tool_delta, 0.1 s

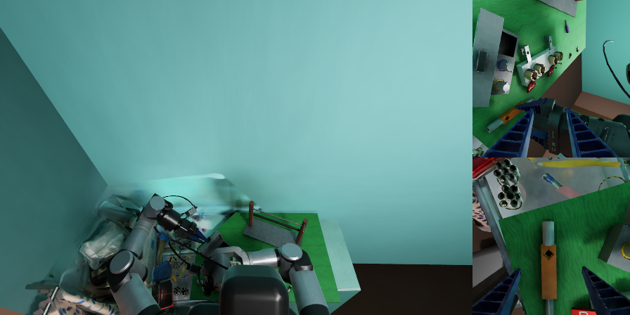R -149 1144 331, -34 93 9, 27 0 96, 75. L -167 1011 464, 79 57 -22, 55 -82 -16, 41. Camera 1267, -1 71 71, 100 2 0

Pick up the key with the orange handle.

R500498506500500501501 L500500500500500500501
